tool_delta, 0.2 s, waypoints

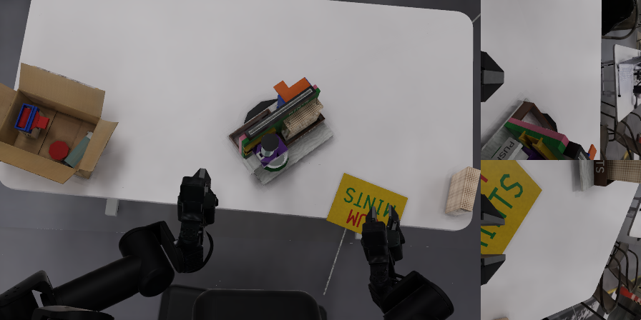R 336 1344 183, 17 53 83, 93 -37 4, 32. L -87 1292 261, 7 57 81, 100 0 -9, 0. Camera 1420, 0 97 23, 100 0 0

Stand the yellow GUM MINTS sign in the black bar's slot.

R477493484499508483499 L500500500500500500500
